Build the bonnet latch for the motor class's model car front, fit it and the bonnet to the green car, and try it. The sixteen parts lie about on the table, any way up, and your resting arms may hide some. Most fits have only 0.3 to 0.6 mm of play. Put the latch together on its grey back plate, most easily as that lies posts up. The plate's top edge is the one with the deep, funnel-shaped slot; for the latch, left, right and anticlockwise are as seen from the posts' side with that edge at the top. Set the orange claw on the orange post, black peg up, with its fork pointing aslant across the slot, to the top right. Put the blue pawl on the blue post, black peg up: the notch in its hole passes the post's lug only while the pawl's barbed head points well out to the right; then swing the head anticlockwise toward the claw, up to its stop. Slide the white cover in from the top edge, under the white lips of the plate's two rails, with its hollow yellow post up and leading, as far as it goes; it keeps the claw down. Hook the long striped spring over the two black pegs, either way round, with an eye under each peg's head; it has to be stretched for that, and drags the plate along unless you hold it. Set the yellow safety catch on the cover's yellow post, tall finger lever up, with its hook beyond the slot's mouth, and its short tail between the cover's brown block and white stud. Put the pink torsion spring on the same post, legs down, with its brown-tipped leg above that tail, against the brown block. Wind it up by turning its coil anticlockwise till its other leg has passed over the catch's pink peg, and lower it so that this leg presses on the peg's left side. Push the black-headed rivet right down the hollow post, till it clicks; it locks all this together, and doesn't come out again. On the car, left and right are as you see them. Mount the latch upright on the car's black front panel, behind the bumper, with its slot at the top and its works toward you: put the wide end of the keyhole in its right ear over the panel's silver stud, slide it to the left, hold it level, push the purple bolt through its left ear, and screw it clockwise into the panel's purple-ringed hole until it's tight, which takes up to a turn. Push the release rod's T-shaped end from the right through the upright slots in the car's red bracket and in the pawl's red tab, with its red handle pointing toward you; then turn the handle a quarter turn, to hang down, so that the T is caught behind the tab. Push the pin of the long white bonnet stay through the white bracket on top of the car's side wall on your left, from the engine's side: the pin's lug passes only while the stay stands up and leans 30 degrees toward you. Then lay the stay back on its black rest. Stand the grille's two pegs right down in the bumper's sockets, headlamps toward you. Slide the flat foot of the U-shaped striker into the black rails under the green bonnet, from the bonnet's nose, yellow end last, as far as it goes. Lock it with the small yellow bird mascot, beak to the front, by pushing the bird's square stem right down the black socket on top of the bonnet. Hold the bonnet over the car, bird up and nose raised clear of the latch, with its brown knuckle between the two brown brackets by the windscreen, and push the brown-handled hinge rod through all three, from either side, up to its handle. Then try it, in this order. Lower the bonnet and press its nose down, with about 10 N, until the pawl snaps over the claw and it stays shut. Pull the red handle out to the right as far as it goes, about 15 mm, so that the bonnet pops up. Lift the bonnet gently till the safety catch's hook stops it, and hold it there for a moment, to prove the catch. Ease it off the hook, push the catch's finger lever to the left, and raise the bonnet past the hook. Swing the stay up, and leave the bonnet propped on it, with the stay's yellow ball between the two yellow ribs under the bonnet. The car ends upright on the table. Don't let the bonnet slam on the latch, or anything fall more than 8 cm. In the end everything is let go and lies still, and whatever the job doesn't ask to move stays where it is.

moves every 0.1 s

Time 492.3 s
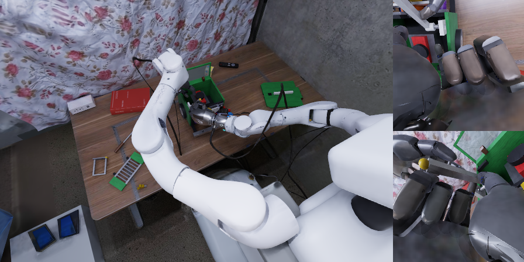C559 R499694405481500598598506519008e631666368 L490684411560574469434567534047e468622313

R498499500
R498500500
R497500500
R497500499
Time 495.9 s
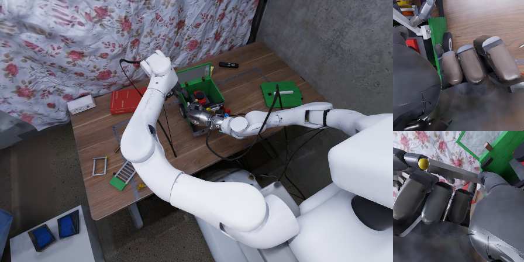C559 R495694404482499598598506518007e627667367 L480681404560574469434567534047e462620306

R498500498 L489495494
R498500498 L492496495
R498500499 L492496494e494491493
R498500499 L491495494e494490492
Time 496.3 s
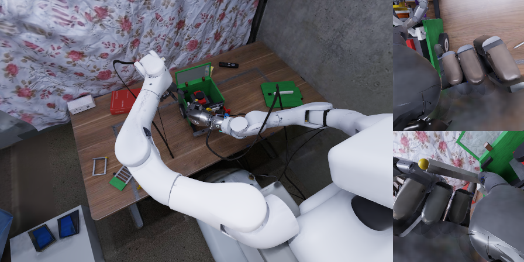C559 R495694404482499598598506518007e627667367 L477680402560574469435568534047e460618303

R498500498 L491496495
R498500498 L493498496
R498500499 L494499496
R498500499 L495498496
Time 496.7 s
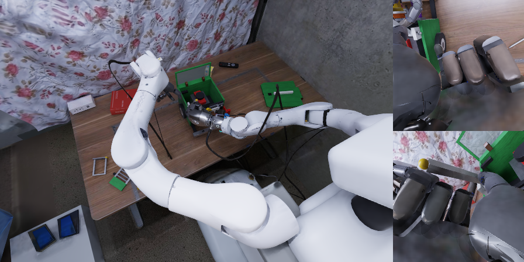C559 R495694404482499598598506518007e627667367 L474679401560574469434567534047e459617301

R498500499 L494498495
R498500498 L496499497
R498500498
R498500499
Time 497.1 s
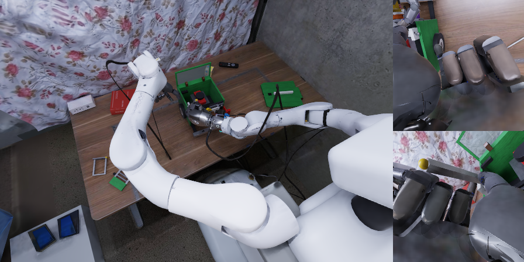C559 R495694404482499598598506518007e627666368 L472678400560574469434567534047e458616300

R498500499
R498500498
R498500498
R498500499
R498500499
R498500499
R498500498
R498500498
R498500499
R498500499
R498500498
R497499501496500499506
R497497503492500497500
R496496505490499496500
R496496507491499497500
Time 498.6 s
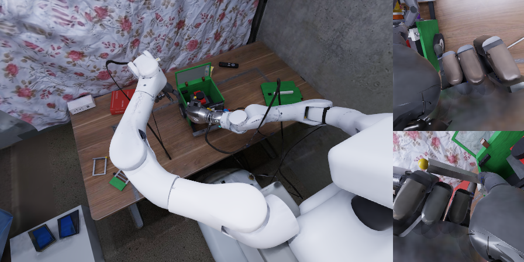C559 R494693405482511598598504518007e625664370 L472678400560574469434567534048e458616300

R497497506494500498500
R498498504
R499498503
R499499503
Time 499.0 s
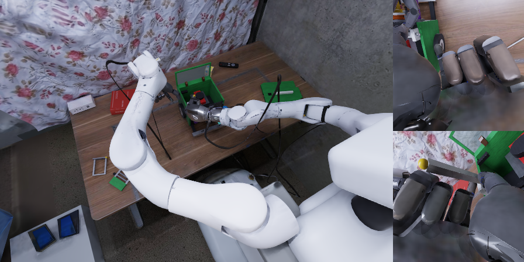C559 R494693406482515597598503518007e625663370 L472678400560574469434567534048e458616300

R499499503
R499499503
R499499503
R500499503
R500499503
R500499503
R500499503
R500499503
R500499503
R500499503
R500500502500500500508
R501500501
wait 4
R500499503496500499500
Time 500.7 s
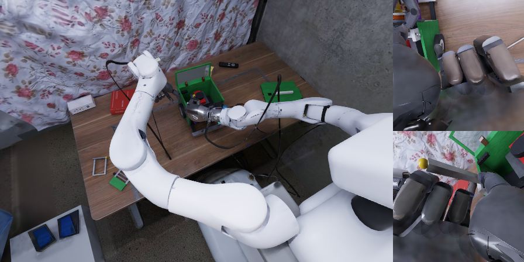C559 R494693406482516597598503518007e624663371 L472678400560574469434567534048e458616300

R499498506492500497500
R498497507494500497500
R498498508494500497500
R498498509492501497500
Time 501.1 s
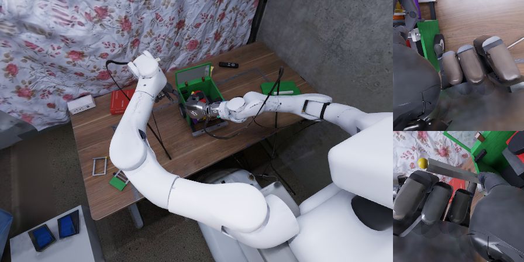C559 R493692407482526595598501518007e623660373 L472678400560574469434567534048e458616300

R498498509494501497500
R499499507
R499500505
R500500504
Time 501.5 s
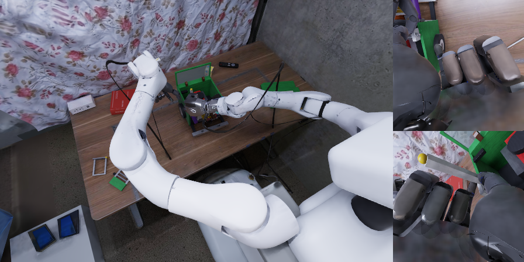C559 R493692408483531593598500518007e620658374 L472678400560574469434567534048e458616300

R500500503
R500500503
R500500503
R500500503
R500500503
R500500503
R500500503
R500500503
R500500503
R500500503
R498501508492500497500
R496502513485500494500
R495504517483501493500
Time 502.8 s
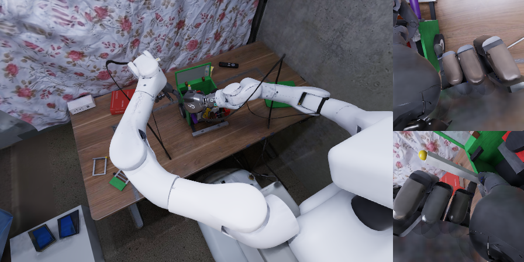C559 R492692411485545588598498518007e616654376 L472678400560574469434567534048e458616300

R495506517482501493500
R496510515482501492500
R497512513483500492500
R499509508489500495500
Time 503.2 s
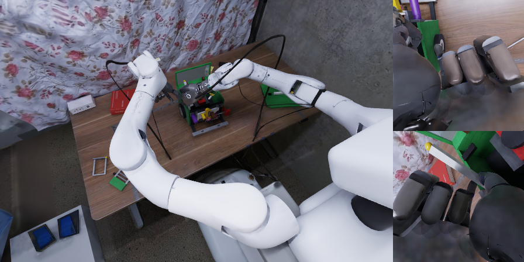C559 R490694416489566575598493520007e607644379 L472678400560574469434567534048e458616300

R500509506491501496500
R500511504490501495500
R500511504490500495500
R500510503493500496500
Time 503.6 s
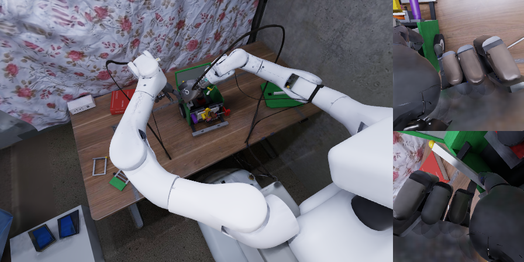C559 R489696417493575565598491521007e600637380 L472678400560574469434567534048e458616300

R501511502492500495500
R501512501490500495500
R501512501491501495500
R502510500495501496500
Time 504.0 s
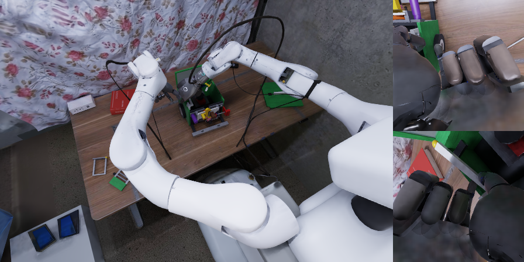C559 R489698418497583556597490521007e592630378 L472678400560574469434567534048e458616300

R502508499
R502506498
R502506498
R502506498
R502506498
R502506498
R502506498
R502506498
R502506498
R502506498
R502506498
R502506498
R501504499
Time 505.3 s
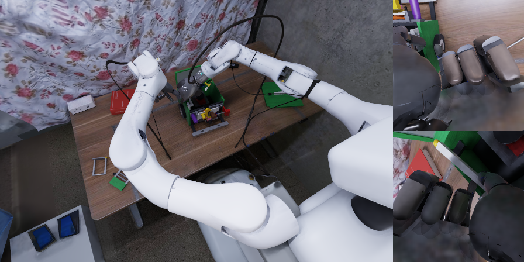C559 R489699418497583555597489521007e590628378 L472678400560574469434567534048e458616300

R501501500
hold
hold
R500502501
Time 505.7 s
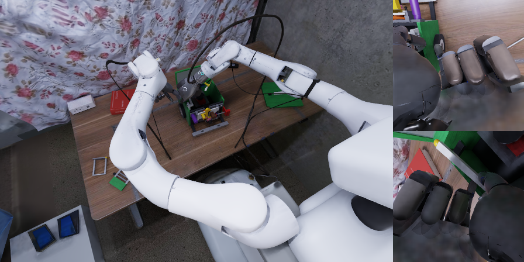C559 R489699418498583555597489521007e590628378 L472678400560574469434567534048e458616300

R500503503
R499504504
R499505505
R499505506
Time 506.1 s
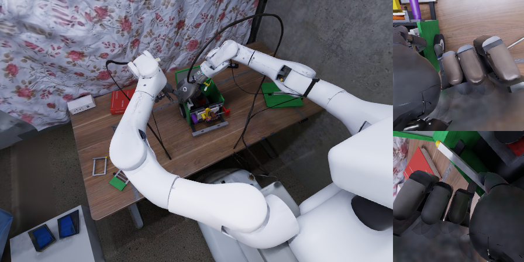C559 R488700418497584554597488522007e588626377 L472678400560574469434567534048e458616300

R499505507
R500504507
R500503506
R500502506
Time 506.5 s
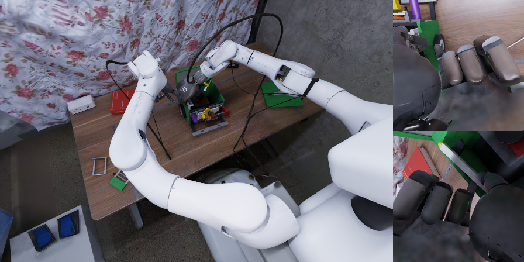C559 R488700419497584554597488523007e587625376 L472678400560574469434567534048e458616300

R500502506
R500502506
R500502506
R500502506
R500502506
R500502506
R500502506
R500502506
R500502506
R500502506
R500501504502501500490
R501501502
R500501502501501501514
R500501502
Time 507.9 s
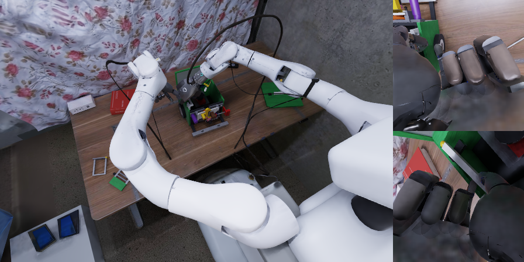C559 R488701419498583556597488522012e588627377 L472678400560574469434567534048e458616300

R500501502500501500496
R499499501500500500492
R499498501
R499498501
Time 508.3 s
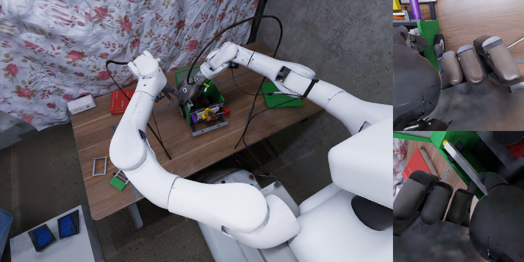C559 R489701419498583555597488522009e587627377 L472678400560574469434567534048e458616300

R499498501
R499498501
R499498501
R499498501
R499498501
R499498501
hold
R499498501500501501512
R499498501500501501512
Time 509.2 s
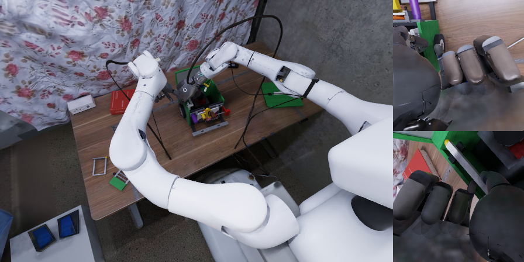C559 R488701419498583556597488522015e588627377 L472678400560574469434567534048e458616300

R500499500500500501505
hold
hold
hold
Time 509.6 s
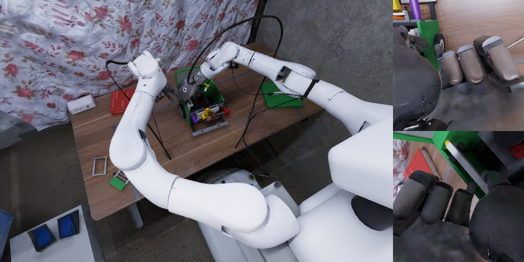C559 R489701419498583556597488522017e589627377 L472678400560574469434567534048e458616300

R500494495
R500489492
R499486489
R500486489
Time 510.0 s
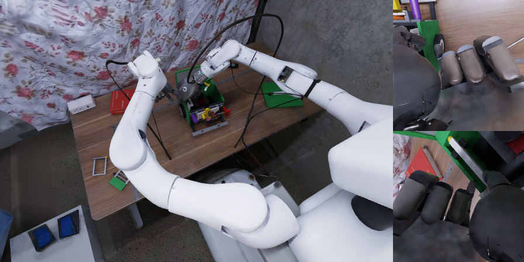C559 R489697417498583556597488521017e591628378 L472678400560574469434567534048e458616300

R500491493
R500497498
hold
hold
L490498489503500502509
